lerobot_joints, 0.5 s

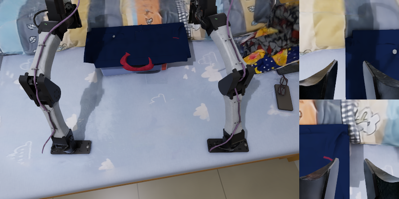R joints 19 128 143 -42 16 8, 580 -244 320, 90 3 -43, 3 -100 0, 39. L joints -6 116 125 -35 -7 -3, 568 360 318, 90 2 -43, 3 -100 0, 39. Camera -209 -21 983, 44 1 -90, -1 -100 -2
{"right_j1.pos": 19.0, "right_j2.pos": 127.8, "right_j3.pos": 143.4, "right_j4.pos": -42.2, "right_j5.pos": 15.6, "right_j6.pos": 7.5, "right_grip.pos": 45, "left_j1.pos": -5.9, "left_j2.pos": 115.6, "left_j3.pos": 124.5, "left_j4.pos": -34.7, "left_j5.pos": -6.7, "left_j6.pos": -3.2, "left_grip.pos": 45}

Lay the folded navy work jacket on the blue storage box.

{"done": true}
